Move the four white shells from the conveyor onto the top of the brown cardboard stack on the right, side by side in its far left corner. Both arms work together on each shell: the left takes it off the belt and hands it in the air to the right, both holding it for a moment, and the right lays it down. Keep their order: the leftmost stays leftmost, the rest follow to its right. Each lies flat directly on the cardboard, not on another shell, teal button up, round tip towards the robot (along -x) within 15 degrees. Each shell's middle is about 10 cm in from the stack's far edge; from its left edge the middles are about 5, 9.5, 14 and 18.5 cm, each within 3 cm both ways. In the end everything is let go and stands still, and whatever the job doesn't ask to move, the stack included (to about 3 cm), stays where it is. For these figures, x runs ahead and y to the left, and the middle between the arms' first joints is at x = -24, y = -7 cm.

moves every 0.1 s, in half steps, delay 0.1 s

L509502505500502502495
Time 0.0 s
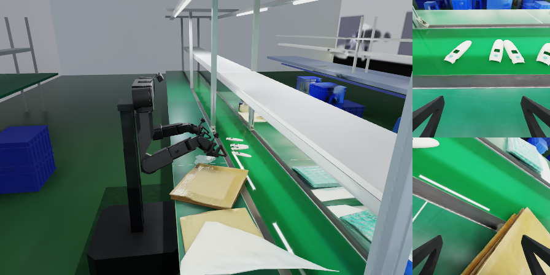C520 R526680655579561510540461417099e423674612 L509686767591540512513502401100e389679763

L521498511500504502495
L545500526501510504490
L566500546503512506490
L552496548505506505490
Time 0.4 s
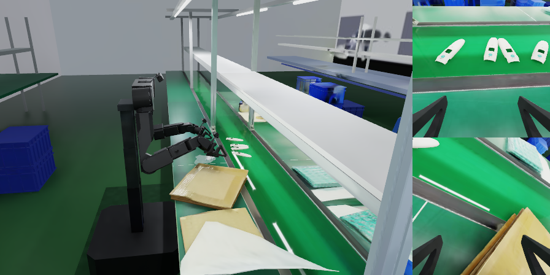C520 R526680655579561510540461417099e423674612 L515687768590543504504500400086e393679767

L550502545503504505490
L555510538501508508490
L568510550505508509490
L571500552505508505491
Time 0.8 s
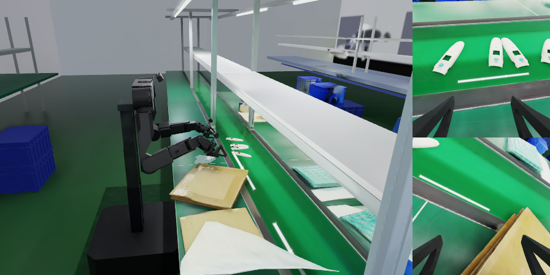C520 R526680655579561510540461417099e423674612 L525688774588547499498501400070e404676775

L568510550503510508494
L564518547501510510500
L568514550503508508500
L568514550503508508500
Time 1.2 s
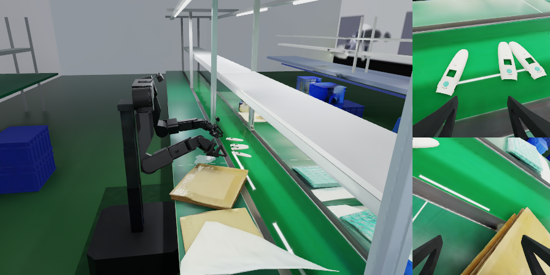C520 R526680655579561510540461417099e423674612 L537690781586551492489501401064e418671784

L564514545501508508500
L562514549503508510500
L554514546503508510500
L549512543501508508500
